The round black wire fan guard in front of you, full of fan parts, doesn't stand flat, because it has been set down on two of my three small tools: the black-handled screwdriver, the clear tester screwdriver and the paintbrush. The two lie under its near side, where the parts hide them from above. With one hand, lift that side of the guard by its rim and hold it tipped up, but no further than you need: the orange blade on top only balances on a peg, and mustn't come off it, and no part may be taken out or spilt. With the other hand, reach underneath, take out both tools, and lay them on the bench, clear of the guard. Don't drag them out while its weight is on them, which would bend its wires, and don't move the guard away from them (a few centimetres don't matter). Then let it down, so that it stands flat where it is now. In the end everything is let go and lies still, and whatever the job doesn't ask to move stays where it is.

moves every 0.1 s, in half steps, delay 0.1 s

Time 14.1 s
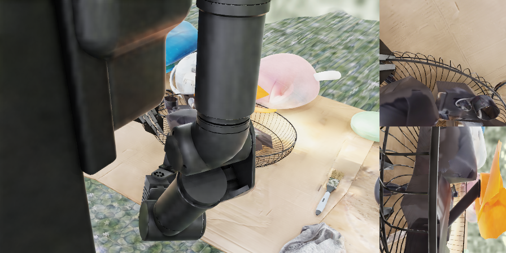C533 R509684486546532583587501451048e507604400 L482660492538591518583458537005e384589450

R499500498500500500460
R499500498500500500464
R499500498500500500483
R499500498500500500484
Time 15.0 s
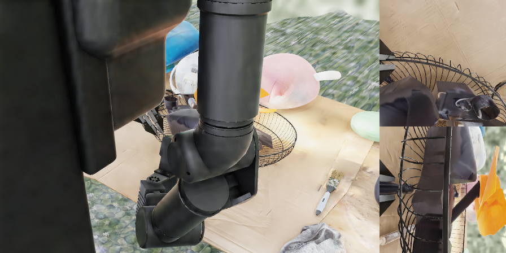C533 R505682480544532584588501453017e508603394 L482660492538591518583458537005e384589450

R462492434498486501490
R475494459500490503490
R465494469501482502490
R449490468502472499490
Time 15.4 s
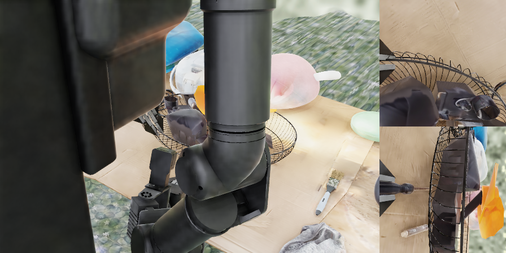C533 R498681469535533588593501462017e511602384 L482660492538591518583458537005e384589450

R459494471500478500490
R462496488500476500490
R451494504501468502490
R448494513503462500490
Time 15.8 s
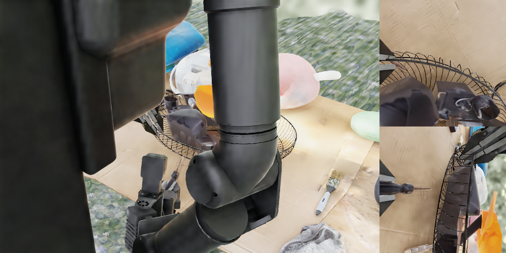C533 R489681465518533593598501480017e515602380 L482660492538591518583458537005e384589450

R451494521502462499490
R453494527502462499490
R451494528503462500490
R457498529503468500490
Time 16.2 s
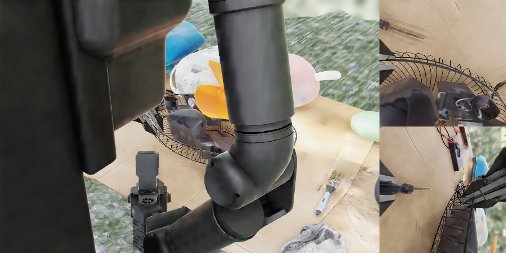C533 R477680468491533594600502508017e521602381 L482660492538591518583458537005e384589450

R466500527502474499490
R472500526502480499490
R484496519503488500490
R491500519
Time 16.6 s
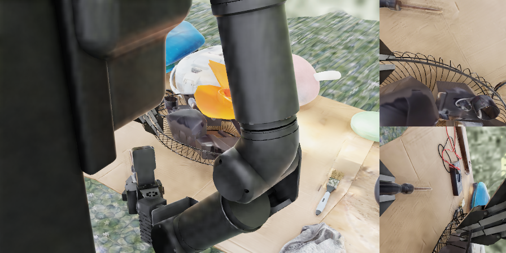C533 R470681472475533591597502526017e523602385 L482660492538591518583458537005e384589450

R496506518
R494506519500498500490
R496506518
R499506518
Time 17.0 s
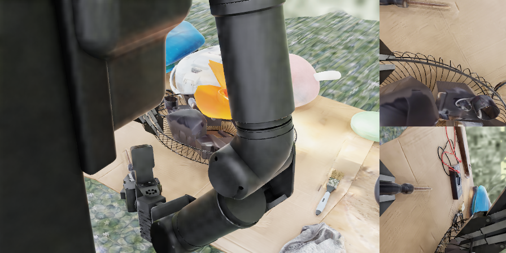C533 R468682474473533591596502528017e522603388 L482660492538591518583458537005e384589450

R497504520
R499502518
R501500512
R503500508
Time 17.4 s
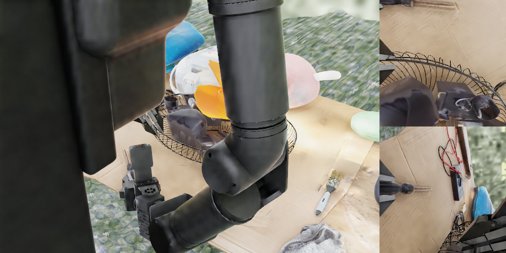C533 R467683476473533590596502528017e520603390 L482660492538591518583458537005e384589450

R505498506
R505498506
R504498505
R504498505
R504500505
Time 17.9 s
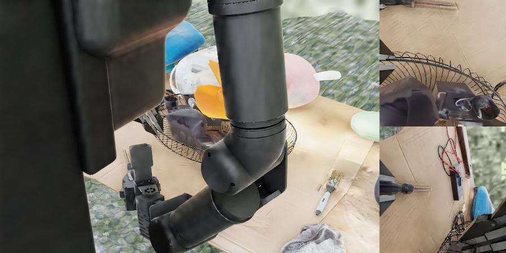C533 R467683477473533591596502528017e519603391 L482660492538591518583458537005e384589450

hold
hold
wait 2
R498498501500500500520
R500500500500500500520
